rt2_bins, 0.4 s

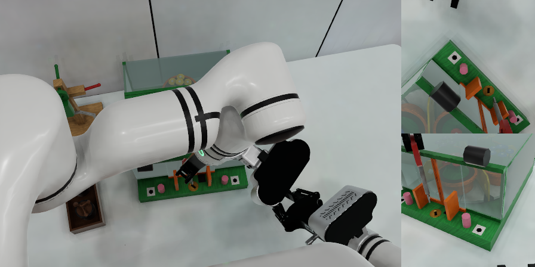R 270 -158 58, 66 34 -67, 45 -89 0, 26. L 337 7 158, 21 21 -96, -67 74 2, 7. Camera 103 35 782, 42 -8 -90, -19 -98 0

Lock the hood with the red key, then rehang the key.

0 128 128 128 128 128 128 152 128 126 119 128 125 128 255
